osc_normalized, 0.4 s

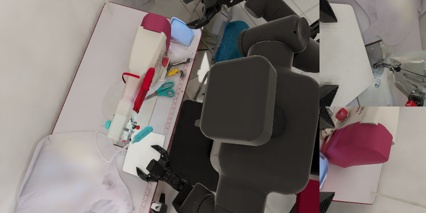R 266 -435 212, 75 31 -58, 37 -93 -2, 108. L 257 165 11, 73 -22 -64, -29 -96 0, 108. Camera 192 116 1019, 6 -19 -98, -96 -30 0

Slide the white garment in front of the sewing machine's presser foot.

[0.000, 0.000, 0.000, 0.000, 0.000, 0.000, -1.00, -0.019, -0.073, -0.053, -0.002, 0.009, -0.030, -1.00]
